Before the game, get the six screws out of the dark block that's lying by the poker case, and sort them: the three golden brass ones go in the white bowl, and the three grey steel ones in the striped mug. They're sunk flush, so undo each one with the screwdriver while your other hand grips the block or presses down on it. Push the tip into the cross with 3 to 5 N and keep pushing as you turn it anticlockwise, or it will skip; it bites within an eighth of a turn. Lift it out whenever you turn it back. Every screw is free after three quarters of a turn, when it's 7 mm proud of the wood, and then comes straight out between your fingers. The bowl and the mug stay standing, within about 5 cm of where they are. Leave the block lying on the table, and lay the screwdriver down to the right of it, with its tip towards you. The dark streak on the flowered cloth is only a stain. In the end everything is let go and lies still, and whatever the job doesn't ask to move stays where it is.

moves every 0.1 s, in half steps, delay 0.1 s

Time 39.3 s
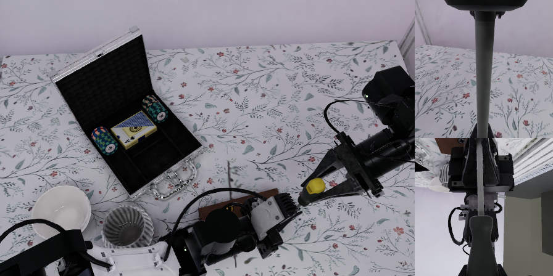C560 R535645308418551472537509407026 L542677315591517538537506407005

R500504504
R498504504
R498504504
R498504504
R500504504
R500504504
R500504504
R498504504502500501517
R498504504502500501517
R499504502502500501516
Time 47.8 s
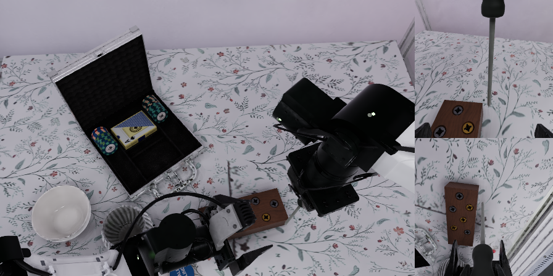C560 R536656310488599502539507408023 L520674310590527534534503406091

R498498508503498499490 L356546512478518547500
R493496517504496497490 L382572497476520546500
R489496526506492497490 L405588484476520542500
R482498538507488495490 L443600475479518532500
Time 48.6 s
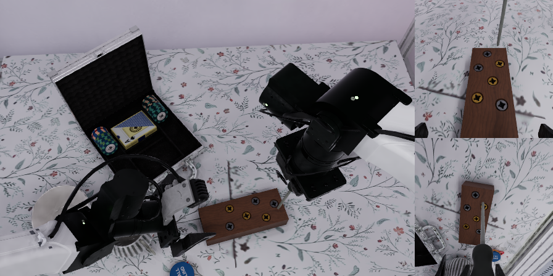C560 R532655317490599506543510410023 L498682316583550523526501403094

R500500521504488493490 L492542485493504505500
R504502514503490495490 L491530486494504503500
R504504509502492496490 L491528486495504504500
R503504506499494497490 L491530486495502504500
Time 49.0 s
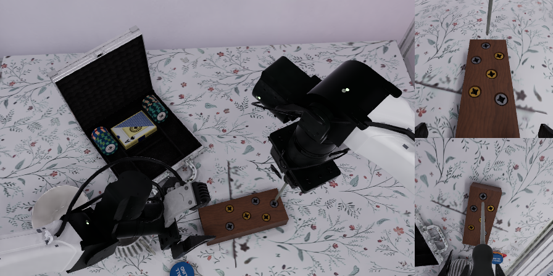C560 R531654319491599508546511412023 L498685316583552521525500403094

R503502506499494497490 L490530488495502504500
R503502506 L490530488495502504500
R503504506 L490530488495502504500
R503504506 L490530488495502504500
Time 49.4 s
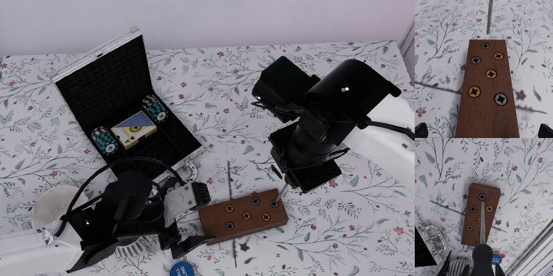C560 R531654319492599507547510412023 L498685316583552521525500403094

R503504506 L490530488494502503500
R503504506 L490530488494502503500
R503504506 L490530488494502503500
R503504506 L490530488495502504500
R503504506 L490530488494502503500
R502504505 L490528488495502504500
R500504504 L490526488
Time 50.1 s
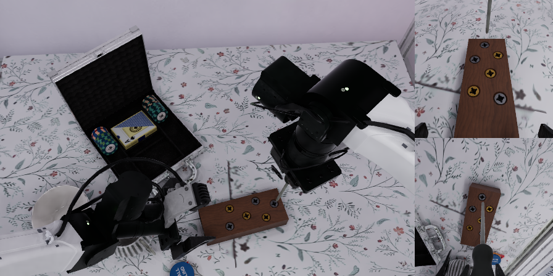C560 R531654319492599507548510413023 L498685316583552521525499403094

R500502504 L489524490
L489524490
L491524491
L491524491
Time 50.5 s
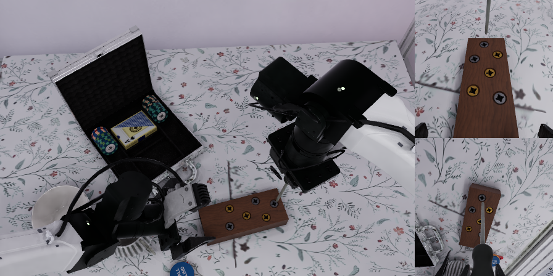C560 R531655320493600507549509414023 L498685316583552521524499403094

L491524491
L491524491
L491524491
L491522491
L494514495
L496504498
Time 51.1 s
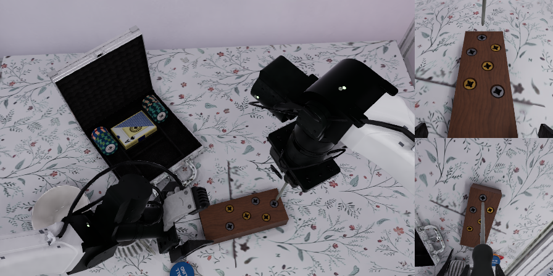C560 R531655320493599507549510414023 L497688314582554519524498403094

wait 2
R504496502502502501490 L502504501
R507492504504502500490 L504512502
R512484507507504499490 L509526505
R516476508510506498490 L513540505
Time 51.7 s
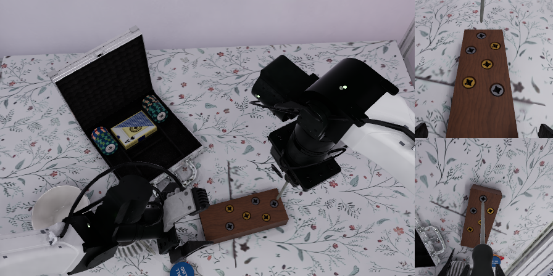C560 R532655320493599508549510413023 L497689314582554519524498403094

R517472507511506501490 L518546505
R517470507511506501490 L523542508
R508484502505504503490 L522526509
R499494497503504504490 L519514510
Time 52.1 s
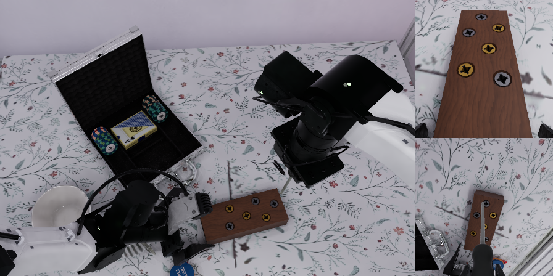C560 R533654322495599510548512413023 L499697315582554519523498403094

R490504493500502504490 L511514506
R484514492496502503490 L504516505
R481522490494502503490 L503514504495498504460
R477532488491502504490 L501514503495498504460
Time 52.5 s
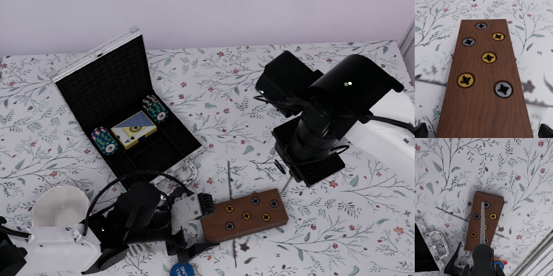C560 R534654322495599510548512413023 L500697316584551520523500403086

R479530489491502504490 L501514503495496506460
R480528487492502503490 L501514503495496506460
R481520488494500503490 L501516503495496506460
R482516486494500503490 L500516504495496506460
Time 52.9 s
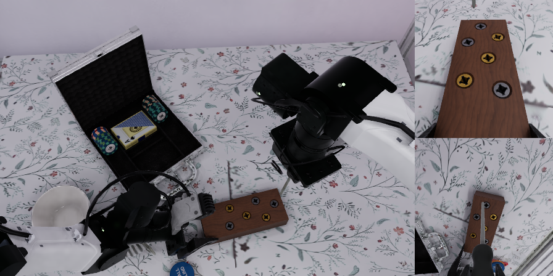C560 R533656323495599509547511413023 L500697316584551519523500403072

R484516487494500503490 L501516503495496506490
R484516487494502503490 L501514503495496506490
R484516487494502503490 L501516503495496506490
R484514487494502503490 L500516504495496506490
R484514487494500503490 L500514504495496506490
R484514487494500503490 L500516504495496506490
R485514485495500504490 L501514503495496506490
R485512485495500504490 L501516503495496506490
R485512485495500504490 L501516503495498506490
R487510486495500504490 L500516504495496506490
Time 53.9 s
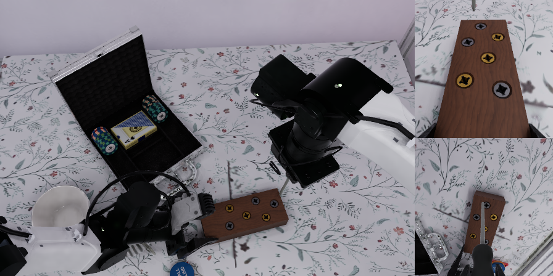C560 R533656323495599509547510412023 L500697316584551519523500403072

R487510486495500504490 L501516503495496506490
R487510486495500504490 L502516501495498506490
R487510486495500504490 L501514503495496506490
R487510486495500504490 L501514503495496506490
R489508487495502504490 L501516503495496506490
R491502491 L501516503495496506490
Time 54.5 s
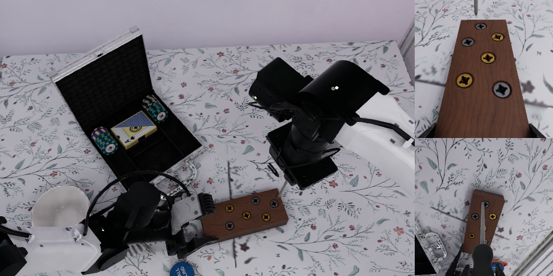C560 R532658322495600508548509413023 L500697316584551519523500403072

R496498495 L500516504495496506490
R497496496 L501516503495496506490
R499496497 L500514504495496506490
R499496497 L501516503495496506490
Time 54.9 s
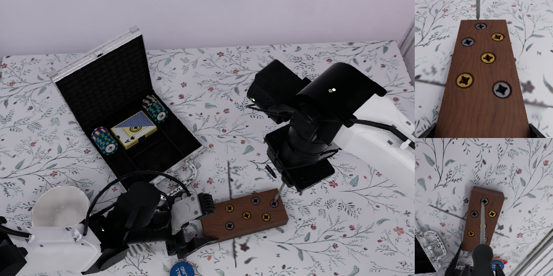C560 R531658321494600507547509412023 L500697316584551519523500403072

R501496498 L500514504495496506490
R501496498 L501516503495496506490
R501496498 L501516503495496506490
R501496498 L501514503495496506490
R501496498 L500516504495496506490
R501496498 L500516504495496506490
R501496498 L500516504495496506490
R511476501504502500490 L500506500496498503490
R520456504511502501490 L500498500500500500490
R519456503509502500490
R513458505511502501490
R505474503507500499490
R501492503503500499490
R497502501501498498490
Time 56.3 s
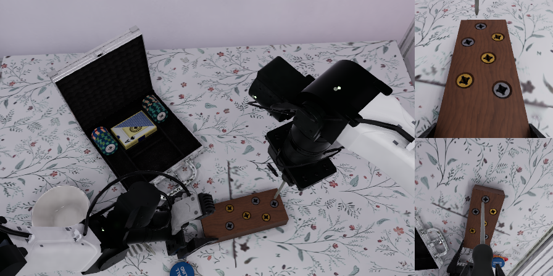C560 R531656321493599508547510412023 L500697316584551519523500403072

R493512501498498499490
R494512499
R496512500
R496510500
R498510499
R498512499
R498510499
R497510501
R497508501
